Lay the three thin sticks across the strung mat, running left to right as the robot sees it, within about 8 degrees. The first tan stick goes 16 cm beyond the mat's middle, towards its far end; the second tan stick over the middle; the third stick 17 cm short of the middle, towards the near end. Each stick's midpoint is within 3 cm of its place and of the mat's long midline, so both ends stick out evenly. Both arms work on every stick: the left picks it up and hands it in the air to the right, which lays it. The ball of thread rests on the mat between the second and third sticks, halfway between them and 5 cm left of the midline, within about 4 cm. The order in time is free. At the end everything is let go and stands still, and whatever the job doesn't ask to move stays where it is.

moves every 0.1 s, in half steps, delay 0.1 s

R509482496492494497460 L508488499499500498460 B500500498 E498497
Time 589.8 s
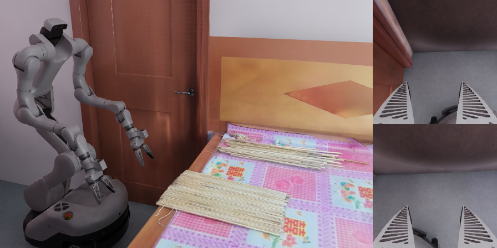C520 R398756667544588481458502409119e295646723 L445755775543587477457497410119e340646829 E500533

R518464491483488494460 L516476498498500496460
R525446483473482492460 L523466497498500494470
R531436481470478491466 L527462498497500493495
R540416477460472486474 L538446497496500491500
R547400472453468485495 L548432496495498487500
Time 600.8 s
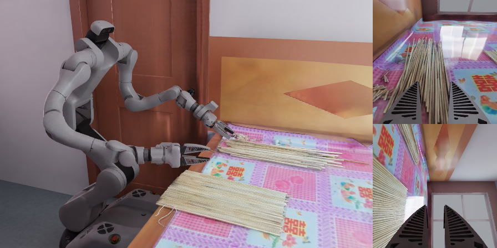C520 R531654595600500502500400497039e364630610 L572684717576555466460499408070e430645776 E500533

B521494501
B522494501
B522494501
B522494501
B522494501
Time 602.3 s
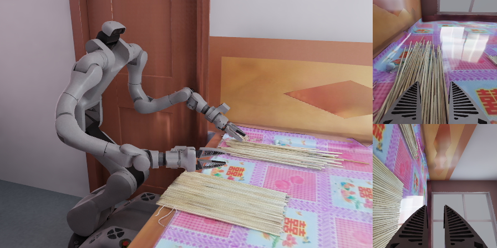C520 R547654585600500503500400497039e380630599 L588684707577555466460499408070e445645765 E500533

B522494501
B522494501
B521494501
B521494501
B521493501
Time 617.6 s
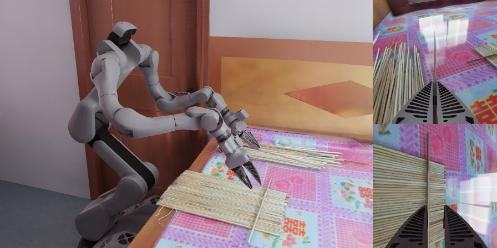C520 R579681575557582490575444466038e444622586 L603687678561565454433511427005e482637761 E500533

R479460546499494485500 L490458395514560480496
R479464542500496487500 L492462394511560479496
R482468537498496490500 L497464394509558478496
R488476526497496493500 L496466393506558476496
R491482521498498494500 L495466391503560475496
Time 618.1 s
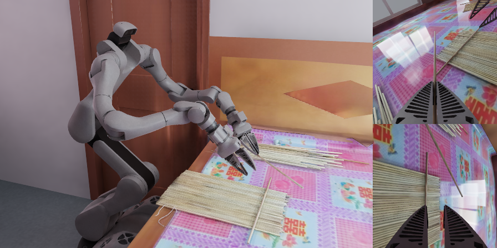C520 R575671585566575492570435470038e435623582 L596681646539563433408529474005e500623765 E500533

R494486513500498496500 L496470388501560474496
R496488512500498496500 L495470384499560475496
R505506507 L491472386496556478496
R515520505 L493470390494552479496
R529536502 L497472418494536485496
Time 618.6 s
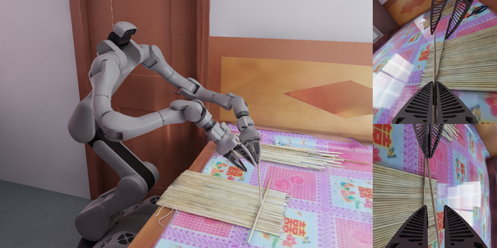C520 R575669587569572492568432471038e433624582 L591679617511560420414546523005e516611749 E500533

R542540503 L500470442494524489496
R539530502 L502482471496512495496
R531520503 L503486486
R518508504 L504492494
R508500505 L501494497
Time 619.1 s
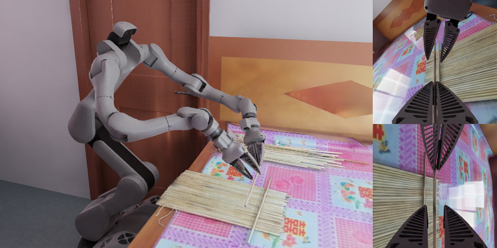C520 R581677586568573492568433471038e437626586 L590676608502557418421551534005e522603734 E500533

R504496505 L501496497
R504496505 L501496497
R503498503 L501496497
hold
hold
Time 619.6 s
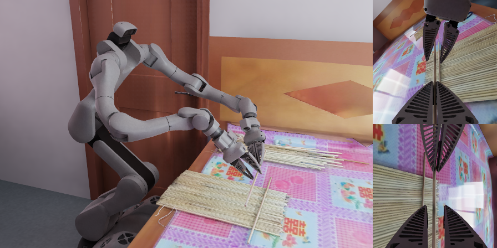C520 R582677586569572492568432471038e438626586 L590676607502557418421551534005e523603734 E500533

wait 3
R500500500500500500462
R500500500500500500462
R500500500500500500481
R500498500500500500495
R500500500500500500495
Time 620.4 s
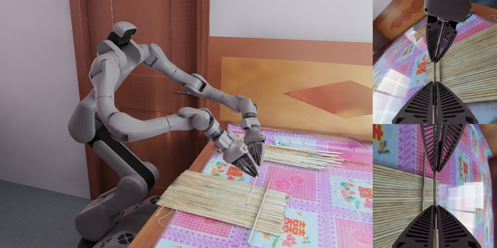C520 R582677586569572492568432471006e438626586 L590675607502557418421551534005e523603734 E500533

R500500500500500500495
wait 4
L500500500500500500540
L501500502500500500540
L496486508500500500540
L492472512500500500522
L490452531500494500512
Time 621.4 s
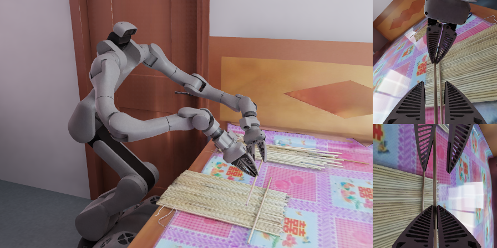C520 R582677586569572492568432471006e438626586 L590673607502557418422552534052e522604737 E500533

L487438545499490503500
R494502500 L506462573496474508500
R489504500501502502495 L526492586495460510500
R475512497502502506495 L536520602495448515500
R465518492504502509495 L540526607492442518500
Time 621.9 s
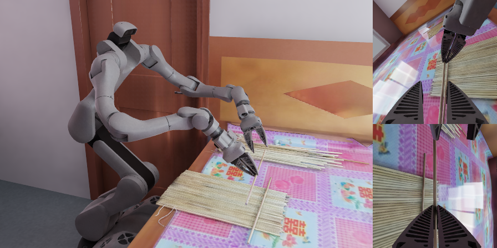C520 R581677587568573492568433472006e437626586 L594661622518553417414550513059e514611757 E500533

R449524489504502511495 L540534611493440520500
R440528488505504513495 L537534610492440518500
R427536489506504517495 L534534613490442519500
R423536488506504517495 L530538615489442521500
R422536486506504517495 L528540620489446521500
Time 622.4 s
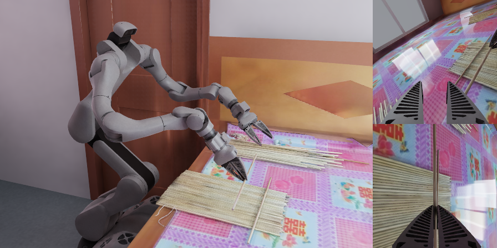C520 R568682585560580494575442468006e431625583 L608664653553551432415537462059e497623769 E500533

R420538487507504519495 L524542621489448521500
R424538486506504517495 L519544623491454521500
R429538488506504515495 L513546621488458519500
R441542490505504513495 L510548622487464518500
R452542492504504511495 L503552621488468519500
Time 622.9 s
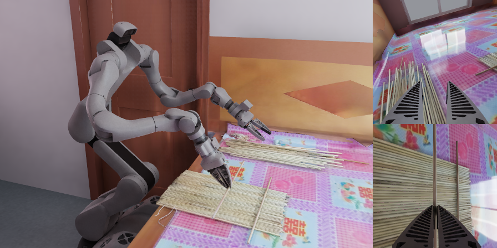C520 R551691583549587497581453464006e424623579 L616673687570554453435519426059e484633770 E500533

R473542495502502506495e486494492 L502552623490470519500
R486542497e492496495 L502552625489470517500
R495528493 L501552615489474517500
R499516496 L500548607491476516500
R498512501 L498534575493484511500
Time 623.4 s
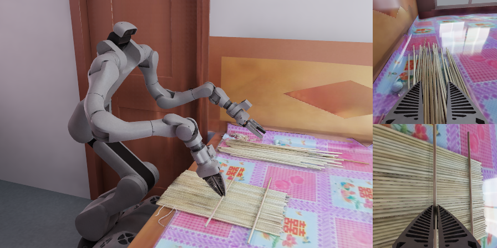C520 R547699582546589498582456462006e421623578 L617684718572560466455504411059e475636771 E500533

R497514503 L497526544494490507500
R495512504 L496516518497496503500
R494508502 L498506505
R494508502
R494506502
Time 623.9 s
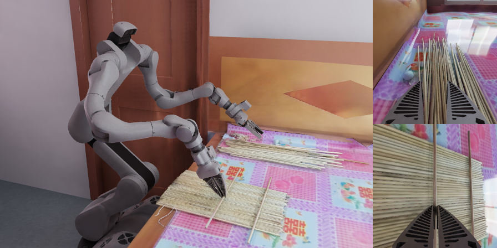C520 R547700582546589498582456463006e421623579 L617688727572562469461500408059e473636771 E500533

R494506502
R494506502
R496504501
hold
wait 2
R500500500501500502514 L505510502501502502465
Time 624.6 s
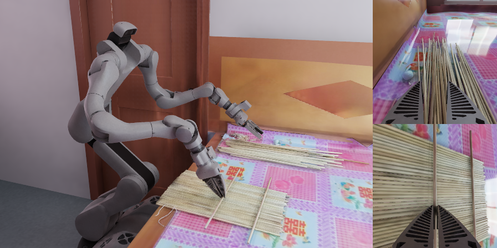C520 R546701582546589498582457462006e421623579 L617688727572562469461499408059e474636772 E500533

R500500500501500502512 L510522503501506504465
R503498501500500500510 L514538503501508504483
R503498501 L516550503501508504505
R500488500 L511544502
R498478501 L507530502
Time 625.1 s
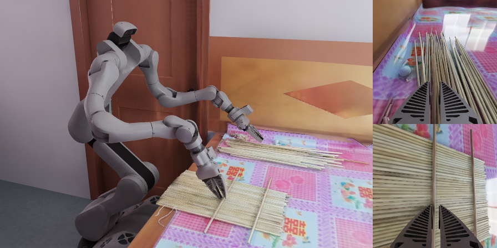C520 R546701582545589498582457462016e421623579 L618697727568565466456498410023e477634773 E500533

R493460498 L503518501
R491444493 L500512500
R493452492 L500508500
R495466493 L499506498
R498482494
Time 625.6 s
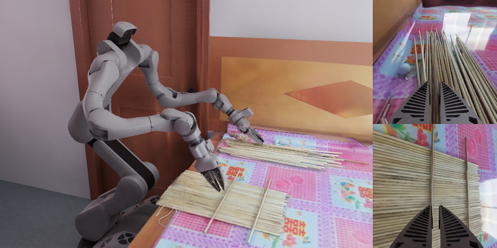C520 R544692583545589499583458463016e420620576 L619700728568565466456498410023e477634773 E500533

R500490496e500488489
R500494496e499490492
R504494492
R502496493
R502496495
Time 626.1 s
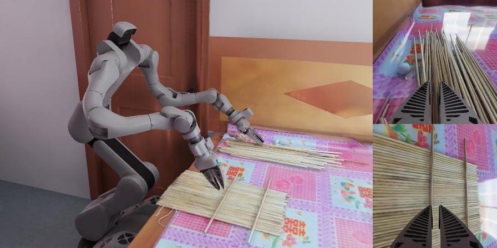C520 R544691583545589499583458463016e420619575 L619701728568565466456499410023e477634773 E500533

R502498495
R501498497
hold
hold
R499500498500500500524 L501500502500500500477
R499500498500500500524 L500500500500500500477
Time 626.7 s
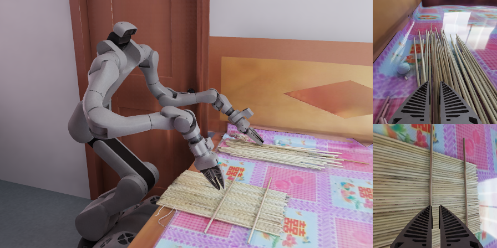C520 R544690583545589498582458462021e420619575 L619701728568565466456499410015e477634773 E500533

R500500500500500500514 L500498500500500500494
hold
hold
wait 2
R504496500 L500486500
R509492501499500498500 L500472500
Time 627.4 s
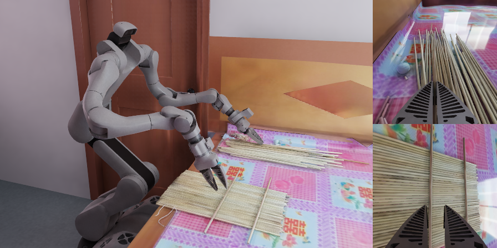C520 R544690582545589498582458462039e420619575 L619701727568565466456499410005e477634773 E500533

R513490501499500496500 L500446494501504497496
R515490501498500494500 L499428485501506497496
R523484504497500493500 L488438447505520496496
R528480507497498493500 L480456413509532495496
R535474508496498491500e514494497 L473468393512540491496
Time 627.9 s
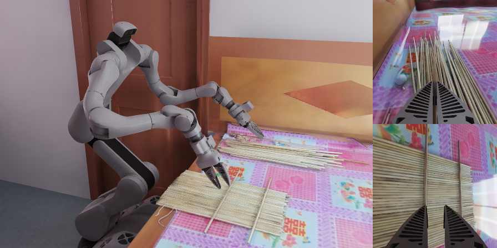C520 R548687583549587497580454463039e421619575 L617689720565565461447502415005e480631776 E500533

R541470508496498489500e515494499 L474464386513544489496
R546462508495498487500 L475464381512546487496
R549462511495498487500 L480464384511544485496
R549464511495496487500 L479466382511546483496
R551462511495496487500 L478466380510546481496
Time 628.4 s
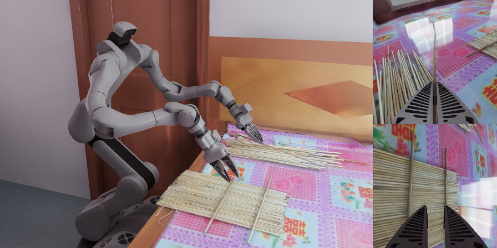C520 R559679585557582495576444466039e425619576 L609683688552565444419516443005e489624777 E500533

R547466510495498487500 L480470384508544482496
R547466512495498487500 L480472379506546483496
R538472509496498491500 L480476379504546482496
R534476506496498491500 L481474377503546480496
R525482503497498493500 L479478375501546480496
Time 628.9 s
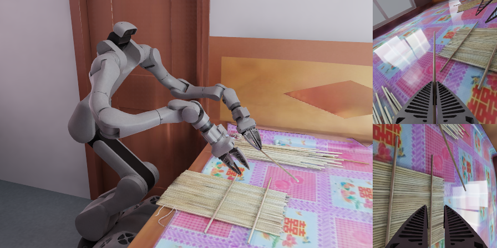C520 R569671587566575493570436469039e430620577 L601679655535563430407531482005e502618771 E500533

R517488506 L479478371499546481496
R515490505499498496500 L479480371497546482496
R513492506 L476482368496546482496
R516506503 L480482377496544482496
R520516501 L479482386496540482496
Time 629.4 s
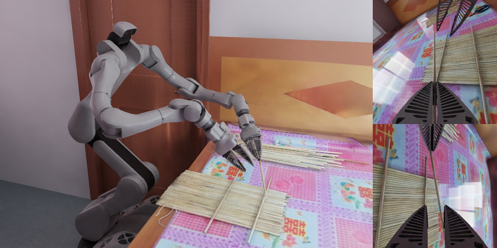C520 R574668587568573493568433470039e432620578 L594678623513560421413545520005e515612752 E500533

R532530499 L486480418495528487496
R542540499 L490482444495518493496
R537534501 L496490474499508496496
R529524502 L498492488
R516512503
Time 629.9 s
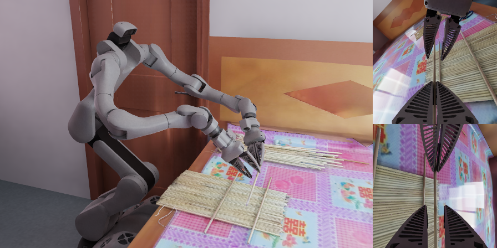C520 R581676586568573493568433470039e437622582 L591676607503557418421552533005e522604734 E500533

R506504504
hold
hold
hold
R501500502497498499461
R501500502499498498461
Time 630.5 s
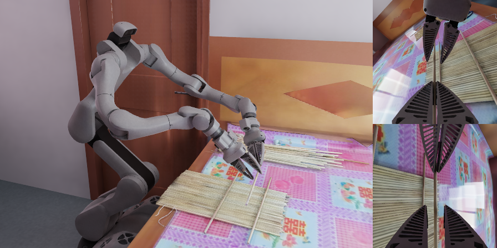C520 R582677586568573493568433471029e438623583 L590675607503557418421552534005e522604734 E500533

R499500503500500500481
R498502501500500500495
R498502501500500500495
R498502501500500500495
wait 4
L500500500500500500540
L500500500500500500540
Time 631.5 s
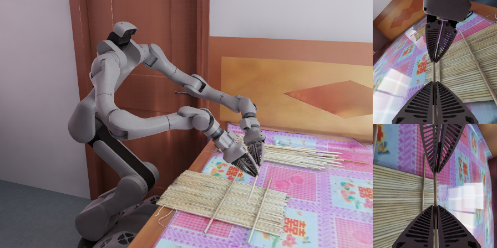C520 R582677587569572493568432471006e438623583 L590676607503557418422552534010e522604735 E500533

L498486505500500500540
L493474511500500500522
L489452528499496503512
L488434541497494503500
R489502500501500502495 L509456563496478506500
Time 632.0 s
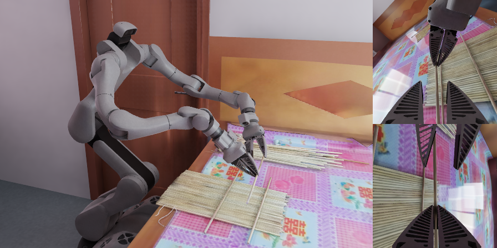C520 R582677587569572493568432472006e437623583 L589667610504557418421552533059e520607743 E500533

R477504502502502506495 L530484579492462507500
R461508504503502507495 L542512593492450512500
R453508507504502509495 L546524600490444514500
R429516510508502514495 L548528604490440514500
R415516513508502516495 L545528603488442513500
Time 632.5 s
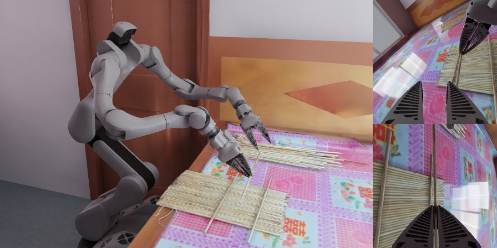C520 R574678589564576494572437470006e434622581 L601662632533551420413548495059e507617762 E500533

R402522513507502519495 L544528601488442513500
R399522515508502521495 L544528601489442515500
R400522512508502521495 L542528602487444516500
R402522511507502519495 L544526605485444516500
R401522514507502519495 L541530609485446516500
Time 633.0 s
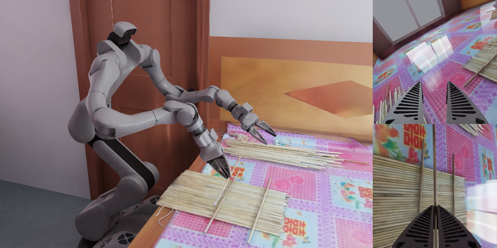C520 R550683592551586499580451465006e424619576 L616666662565548441424537446059e492629765 E500533

R397522515508502521495 L540530611486446514500
R399522515508504521495 L536534613486450514500
R399522515508504521495 L531534612484454515500
R399522516508502521495e461462476 L530538613484458515500
R399522515508502521495e461458476 L525544612486460514500
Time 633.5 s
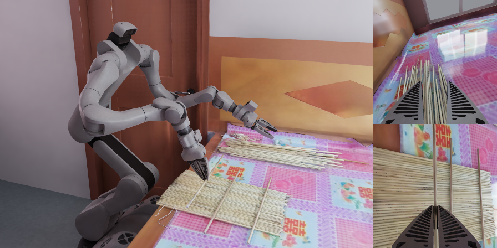C520 R525688597536593504586468461006e414615572 L627672694581550469454522414059e484638757 E500533

R416522504506502515495 L524544615486462514500
R427526504505502513495 L523542613486464514500
R445538508504500511495 L524540615485466512500
R472542506502500506495 L523540613485466512500
R489534504 L522536605487468511500
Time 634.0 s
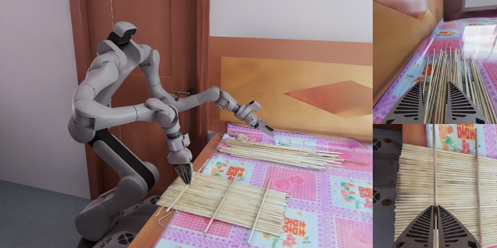C520 R508695599525596508589480459006e407609569 L632683726582557491484508402059e482640752 E500533

R493526505 L521532590486472509500
R501518502 L516522560489482506500
R501514502 L512514538495488504500
R502506499 L508504516496494501500
R500502500 L504500505
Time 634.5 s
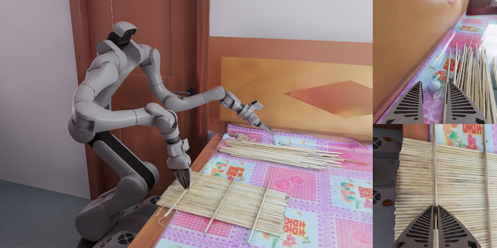C520 R507700599525597509589481458006e406611570 L635689744579562502502500400059e486638749 E500533

hold
hold
hold
R502500499500500500514 L510510498
R502500499500500500512 L517520500
R500500500500500500510 L530536501
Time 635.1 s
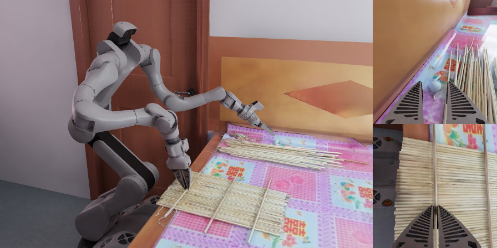C520 R507701599525597509589481458012e406611570 L636691745578562501502499400059e487638749 E500533

L542548503
R500486500 L540544504
R497472499 L533534503
R498450490 L525524503
R496438484500504500500 L518518504
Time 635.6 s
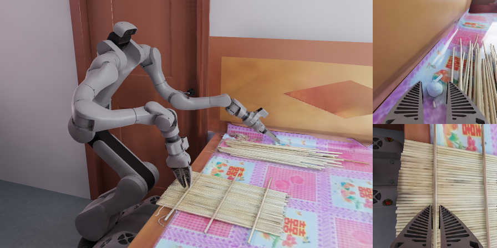C520 R507697599525597509589481459016e406609569 L644702745578562501503498400059e494634749 E500533

R505450451498512501500 L511508502
R512470423500520500500 L504500500
R520480394500528500500
R520488382501532502500
R520488388501530502500
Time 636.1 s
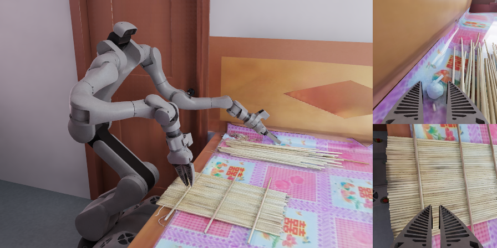C520 R510688582526597504582481446016e406603566 L646704745578562501503498400059e496633749 E500533

R523484397500528500500
R519486431502520499500
R514488456502512499500
R508492482502506499500
R505494496
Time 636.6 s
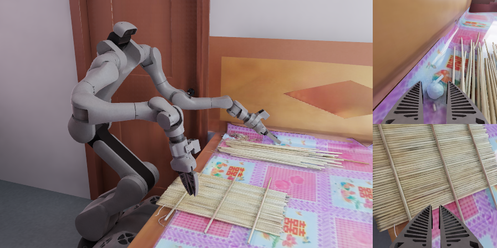C520 R513686562525597500571481433016e408603566 L646704745578562501502499400059e496633749 E500533

R503496503
R501498504
R503496503
R501498502
R501498502
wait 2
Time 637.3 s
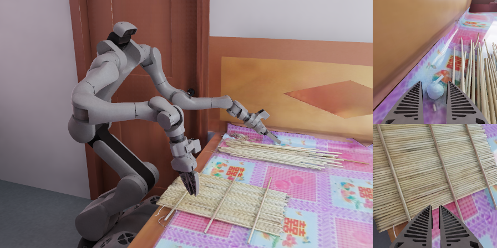C520 R513686562526597500571481432016e409603566 L646704745579562501502499400059e496633749 E500533

hold
L500500500500500500467
L500500500500500500467
L500500500500500500484
hold
hold
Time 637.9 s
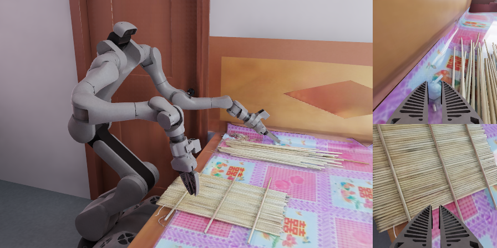C520 R513686562526597500571481432016e409603566 L646704745579562501502499400031e495633749 E500533

hold
L496486500500500500506
L491472499
L478444498
L467420493
L450426470500506500500
L437446445498512501500
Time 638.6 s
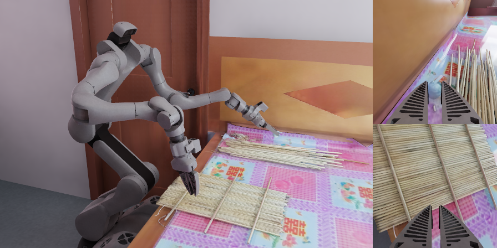C520 R513686562526597500571481432016e409603566 L642689744579561501502500400031e491635749 E500533

L420480417499520503500
L413500400499524503500
L407512394499526503500
L408512398499526503500
L408510398499524503500
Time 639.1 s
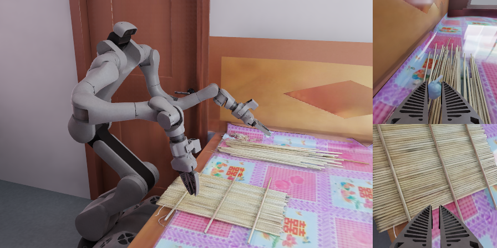C520 R513686562526597500571481432016e409603566 L624683722578561487483500401031e479641750 E500533

L411510399499524503500
L410508397499524503500
L411508399499524503500
L411506399499526503500
L411506399499526503500
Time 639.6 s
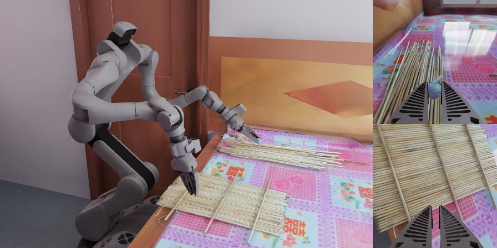C520 R513686562526597500571481432016e409603566 L601683692572561468460500409031e468645752 E500533

L411506401499524503500
L411506401499524503500
L411506401501526502500
L414504402501526502500
L417504405500524500500
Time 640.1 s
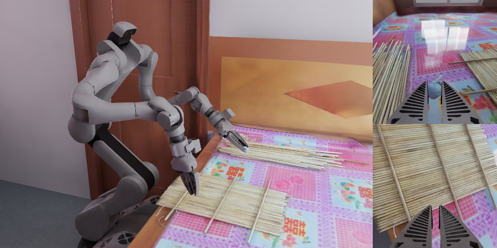C520 R513686562526597500571481432016e409603566 L582684667564562454442500419031e463645752 E500533

L417502405500524500500
L417500405500524500500
L419498404500524500500
L421500404500522500500
L423498403500522500500
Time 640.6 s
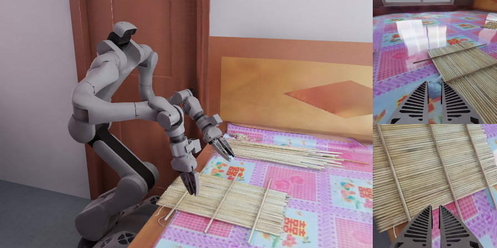C520 R513686562526597500571481432016e409603566 L560684641552562440425499434031e463646750 E500533

L425502404500524500500e528498477
L429504407500522500500e531496474
L439518416500518500500
L450530423500514500500
L467546442500508500500
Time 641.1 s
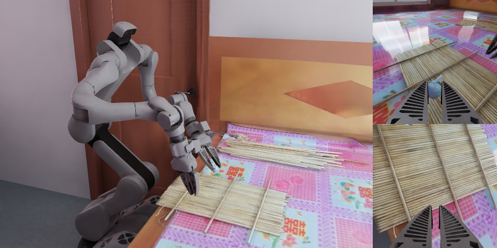C520 R513686562526597500571481432016e409603566 L541687616539562432413499450031e468645745 E500533

L485554459
L495548474
L495538481
L499526492
L499518498
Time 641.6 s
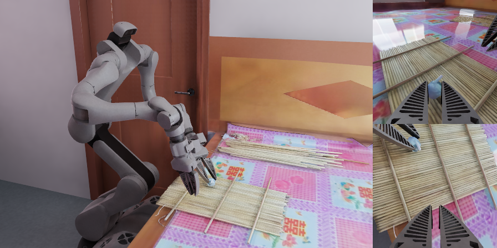C520 R513686562526597500571481432016e409603566 L537697608537561430412499452031e467646741 E500533

L501510502
L501506502
L503504501
L503504501
hold
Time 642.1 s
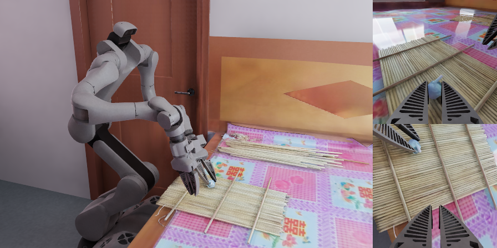C520 R513686562526597500571481432016e409603566 L537699607537562431412499452031e467646741 E500533

hold
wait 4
L500498500500500500526
L498498501500500500526
L498498501500500500516
hold
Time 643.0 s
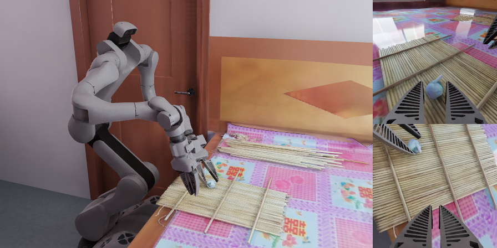C520 R513686562526597500571481432016e409603566 L537699608537562431412499452054e467646741 E500533

L497486503
L496474508
L494456513
L494442517
L515438533500496500500
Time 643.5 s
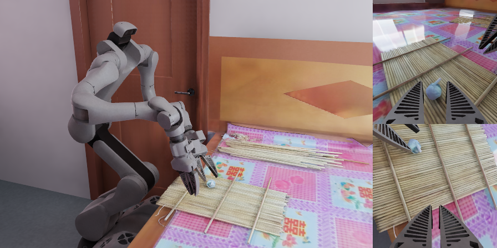C520 R513686562526597500571481432016e409603566 L536692609537561431412499452055e467646741 E500533

L536442544500492500500
L562458558501488502500
L580470566499486503500
L582478563498488501500
L572482556500490500500
